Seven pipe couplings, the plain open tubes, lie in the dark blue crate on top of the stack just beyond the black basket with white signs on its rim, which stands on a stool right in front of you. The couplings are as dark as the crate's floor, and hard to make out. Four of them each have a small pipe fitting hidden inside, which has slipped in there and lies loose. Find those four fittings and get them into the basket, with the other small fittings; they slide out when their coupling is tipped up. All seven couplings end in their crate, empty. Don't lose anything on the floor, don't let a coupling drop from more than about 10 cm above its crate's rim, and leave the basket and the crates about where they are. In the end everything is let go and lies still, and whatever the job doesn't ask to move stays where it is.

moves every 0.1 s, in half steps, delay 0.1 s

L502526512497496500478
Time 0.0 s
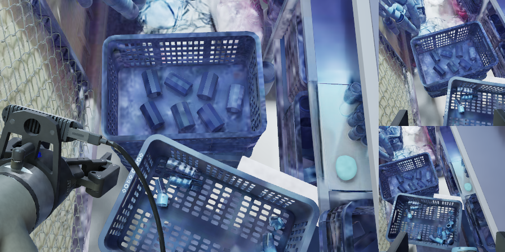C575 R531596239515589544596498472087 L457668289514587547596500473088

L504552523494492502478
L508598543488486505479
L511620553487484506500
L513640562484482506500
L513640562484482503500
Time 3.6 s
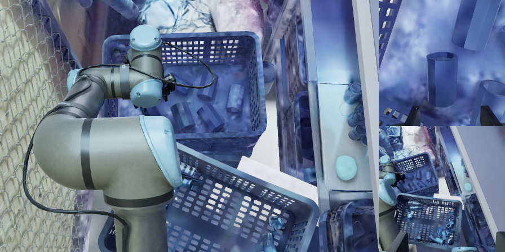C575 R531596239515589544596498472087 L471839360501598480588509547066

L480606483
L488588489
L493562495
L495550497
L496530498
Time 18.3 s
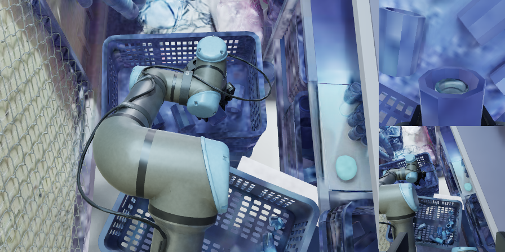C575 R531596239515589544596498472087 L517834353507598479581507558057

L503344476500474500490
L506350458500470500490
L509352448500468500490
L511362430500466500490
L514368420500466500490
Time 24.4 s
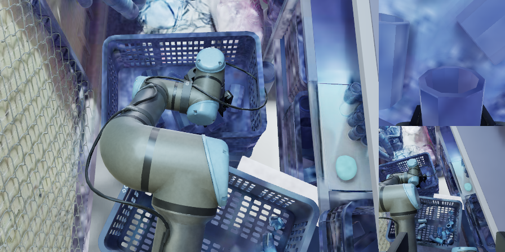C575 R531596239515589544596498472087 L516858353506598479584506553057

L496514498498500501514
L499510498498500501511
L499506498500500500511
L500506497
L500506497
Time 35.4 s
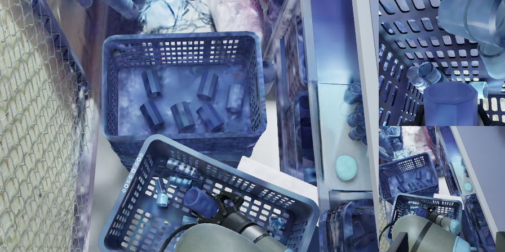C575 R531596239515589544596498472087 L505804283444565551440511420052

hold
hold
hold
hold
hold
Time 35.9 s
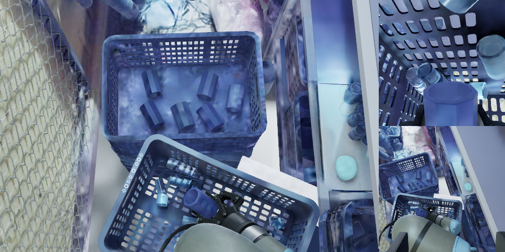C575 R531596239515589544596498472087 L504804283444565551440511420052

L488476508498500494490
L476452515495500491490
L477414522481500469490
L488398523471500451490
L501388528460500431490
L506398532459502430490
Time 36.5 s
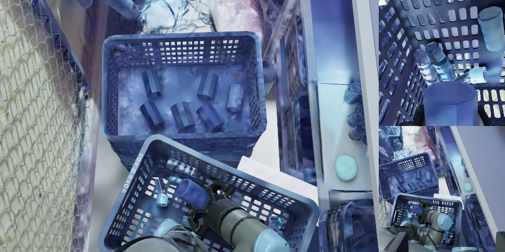C575 R531596239515589544596498472087 L501789287460582541443513419052

L507402554460502431490
L505406574464502436490
L501430615478500461490
L493454637491502484490
L488498652
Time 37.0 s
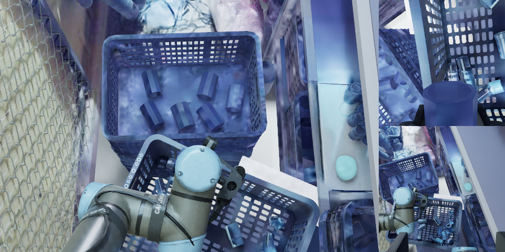C575 R531596239515589544596498472087 L502769304502599517449515415052

L479522652
L478552644
L477564640500502500490
L479582633
L480590627500504500490
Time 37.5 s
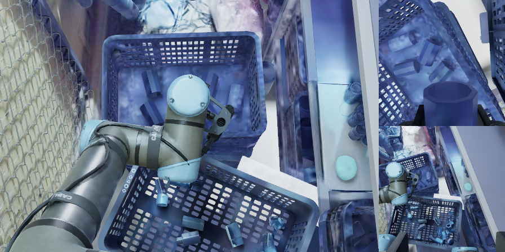C575 R531596239515589544596498472087 L497778340502599517448516416052

L480602619
L482608612
L483620604
L484624595500502500490
L486634585
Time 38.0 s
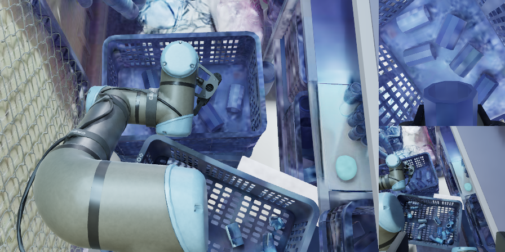C575 R531596239515589544596498472087 L493803366503599517447516417052

L488638578500504500490
L491646563
L491650555
L497648539
L499646533
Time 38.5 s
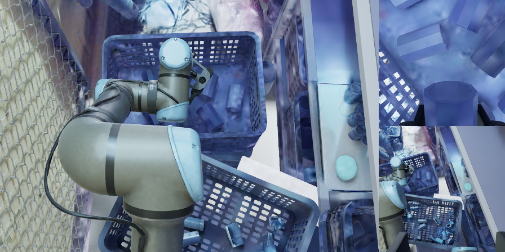C575 R531596239515589544596498472087 L491836380503599517446516418052

L503622519
L503598513
L504566507
L504552505
L504534502
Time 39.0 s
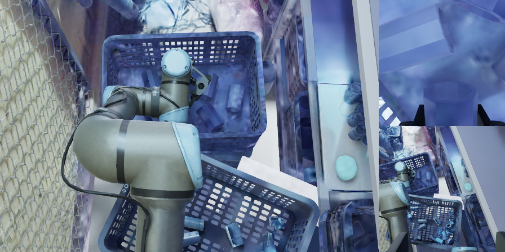C575 R531596239515589544596498472087 L491855384503599517446516417052

L506526500
L504514502500502500516
L503510500500502500516
L502506499500502500516
L500506497499500498510
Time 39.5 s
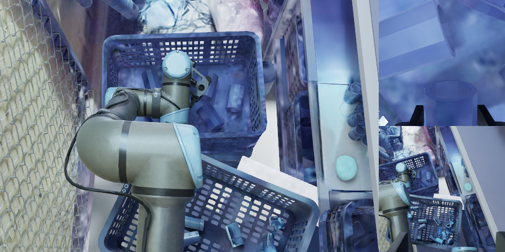C575 R531596239515589544596498472087 L491859384503599517445516418068

L502504499
hold
hold
L500504497
L500504497
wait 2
L509474492
L517446486
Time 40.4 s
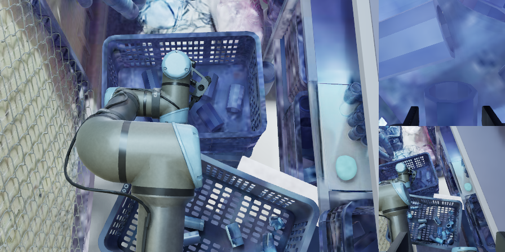C575 R531596239515589544596498472087 L492859384504599516445516418068

L556428473503522497500
L588432467506544495500
L607452462509574489491
L599464468508586485491
L590478471506594482491
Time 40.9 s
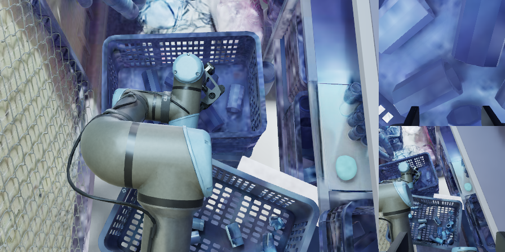C575 R531596239515589544596498472087 L507847377513598517424521439063

L589478472504594480500
L579482472503592482500
L574482476501588483500
L555486482500570487500
L541492486497552490500
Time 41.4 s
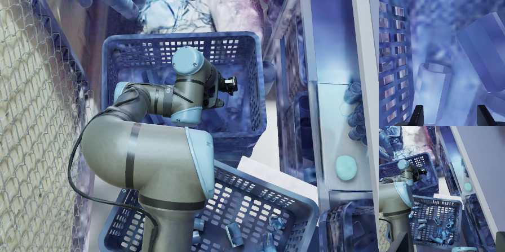C575 R531596239515589544596498472087 L525844370534594501406534503059

L519498492498526494500
L509500498499510498500
hold
hold
hold
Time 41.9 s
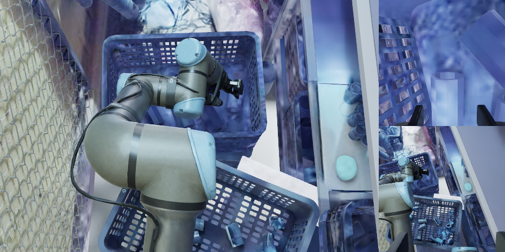C575 R531596239515589544596498472087 L528843369537593494409537518059

hold
L514526498
L527552498500498500500
L533572496
L529570497
L523556496
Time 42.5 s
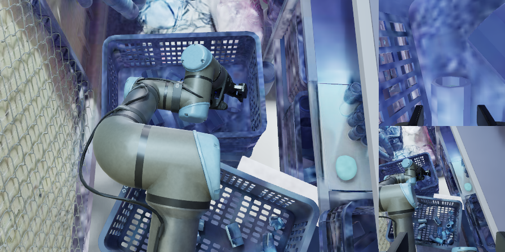C575 R531596239515589544596498472087 L533852369537593494409537517059

L519542497
L512524498
L504514499
L500504500502500499460
L500500500502500499460
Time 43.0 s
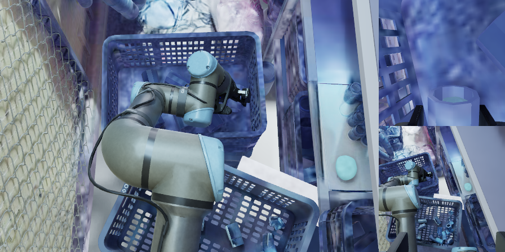C575 R531596239515589544596498472087 L536859368537593494409537517058

L500498500500500500460
L500500500500500500460
L500500500500500500460
L500498500500500500460
hold
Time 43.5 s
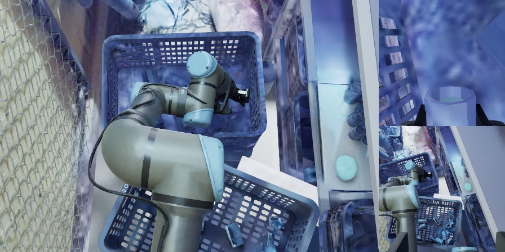C575 R531596239515589544596498472087 L536859368537593495409538518049

hold
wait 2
L491478502
L483458501
L470416499500496500490
L462390495502492499490
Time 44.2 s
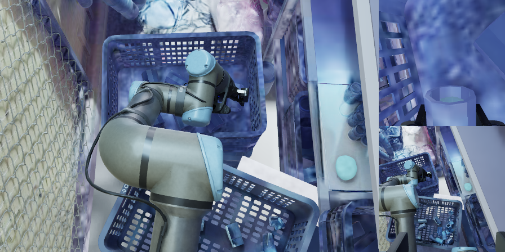C575 R531596239515589544596498472087 L533853367537593494409538517049

L460364484502480499490
L459358477503470500490
L463356463500462500490
L464358457500458500490
L468362446500454500490
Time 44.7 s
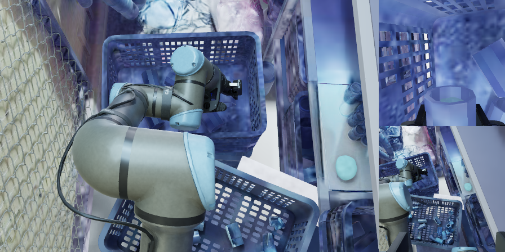C575 R531596239515589544596498472087 L526826362538593501407538499049

L469364442501452502490
L470372431501450502490
L470376428502448499490
L470384418502446499490
L472388414502446499490
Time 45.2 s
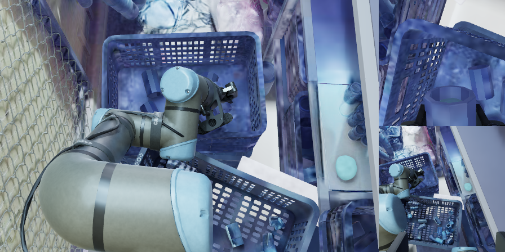C575 R531596239515589544596498472087 L519796346534593516415537463049

L471398404501446502490
L471402398500446500490
L468418388500448500490
L466428382502448499490
L462458372501450502490
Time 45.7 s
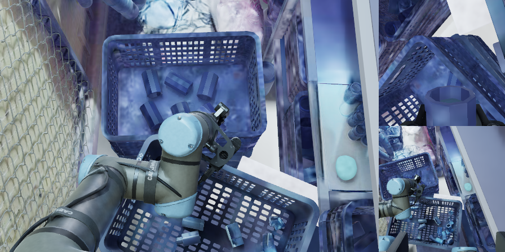C575 R531596239515589544596498472087 L511774320523593529440537429049

L461480368501452502490
L463526379500458500490
L465556394502460499490
L471600420504464507490
L474622435507466518490
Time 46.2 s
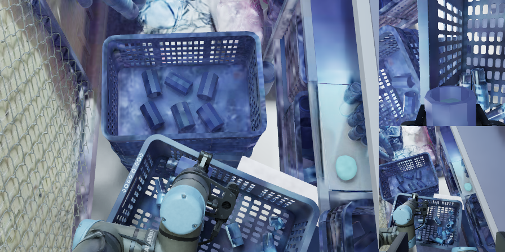C575 R531596239515589544596498472087 L503778296512593535465537414049

L483626462512476542490
L486612478516484562490
L493574495522494581490
L493548498521498587490
L496518501518500574490
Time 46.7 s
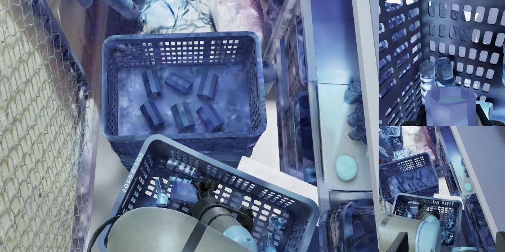C575 R531596239515589544596498472087 L499802289462580547461532414049

L498508501514500559490
L498500501507500530490
L500500500503500513490
hold
hold
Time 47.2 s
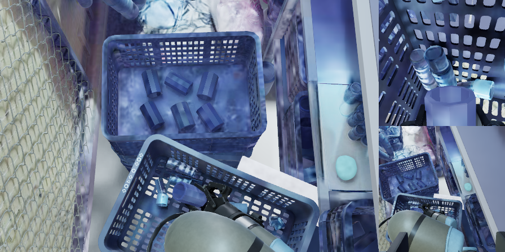C575 R531596239515589544596498472087 L499803289443564551453526416049

hold
hold
hold
L488476505500500494490
L477452509499500490490
L480418517493508467490
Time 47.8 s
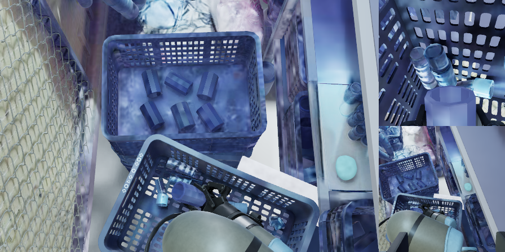C575 R531596239515589544596498472087 L497799289445566551454527416049

L496402520486514446490
L512394527479520429490
L523402533478522427490
L533414548476526431490
L539422559475528437490
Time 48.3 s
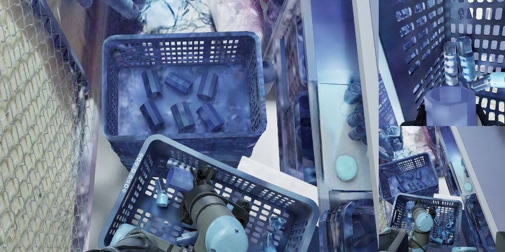C575 R531596239515589544596498472087 L498780294486588545458535417049

L548442588479534457490
L552458608485538473490
L552498626495544491490
L546526626497548497490
L541560623500552500490
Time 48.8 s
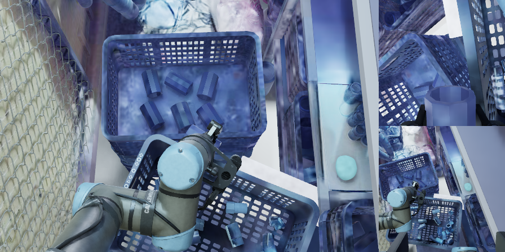C575 R531596239515589544596498472087 L509771316521593531444538426049

L536572616500552500490
L530590606500552500490
L530596600500552500490
L528604592500554500490
L528610586500554500490
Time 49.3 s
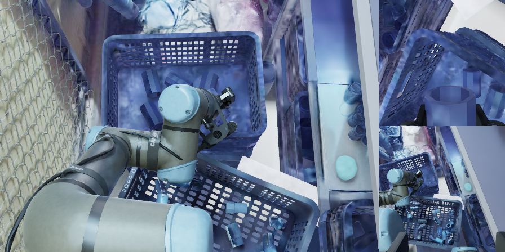C575 R531596239515589544596498472087 L517789342532593520419538455049

L526618577500552500490
L528620573500550500490
L529626565500548500490
L530628561500546500490
L533636551498542501490
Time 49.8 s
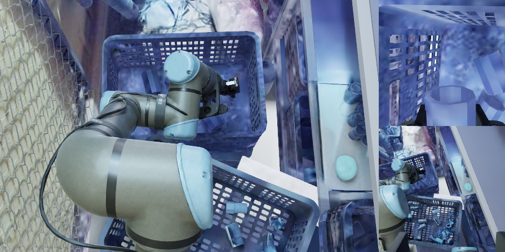C575 R531596239515589544596498472087 L523816359537593506408538491049

L536638546500540500490
L537636531500534500490
L538632523500530500490
L533606511498516501490
L529584507500508500490
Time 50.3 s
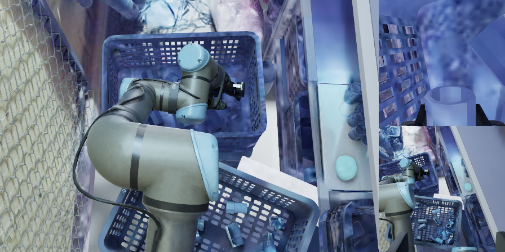C575 R531596239515589544596498472087 L531846368537593496409537516049

L521558498
L518546500
L513530497
L512522498
L506512498500500500514
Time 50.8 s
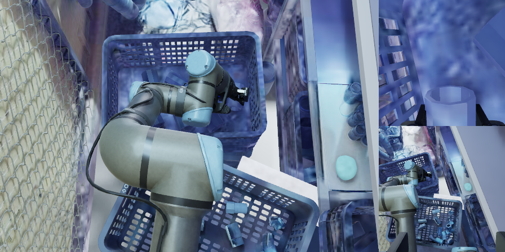C575 R531596239515589544596498472087 L535858368537593495409537518049

L504508499500500500509
L502504499500500500509
hold
hold
hold
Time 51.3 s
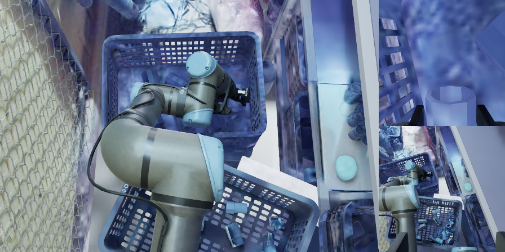C575 R531596239515589544596498472087 L535859368537593495409537517058

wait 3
L491476502
L480452504
L457410505
L441384508
L430366507501500507500
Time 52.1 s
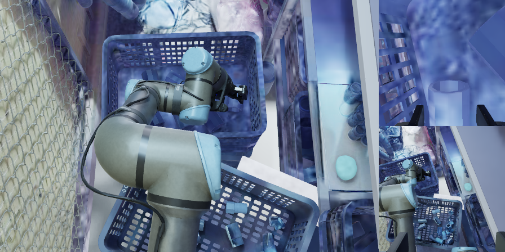C575 R531596239515589544596498472087 L530846368537593495409537517058

L426364508502500512500
L421364506503500519530
L420366505504500520530
L422368504504500523528
L423370505504500526515
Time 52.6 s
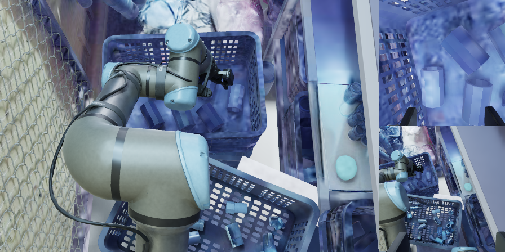C575 R531596239515589544596498472087 L514820369526596496405526518079

L434394503502500524500
L447416503502500521500
L472456501502500512500
L488480502
hold
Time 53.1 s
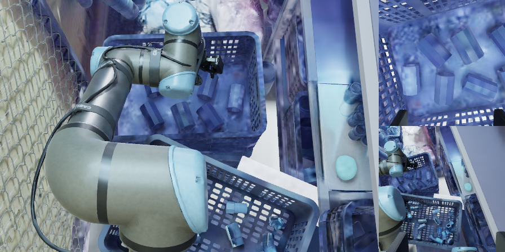C575 R531596239515589544596498472087 L503801370511599498402511518088

hold
hold
hold
hold
hold
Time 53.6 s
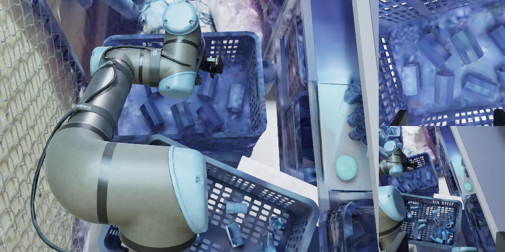C575 R531596239515589544596498472087 L503801370511599498402511518088

hold
hold
hold
hold
hold
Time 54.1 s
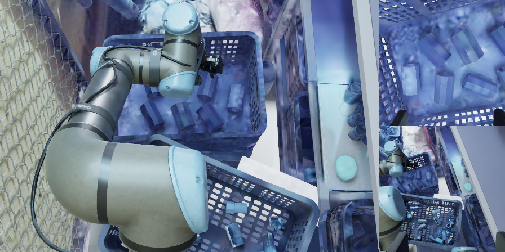C575 R531596239515589544596498472087 L503801370511599498402511518088

hold
hold
hold
hold
hold
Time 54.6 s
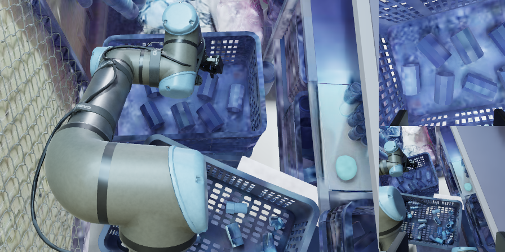C575 R531596239515589544596498472087 L503801370511599498402511518088

done
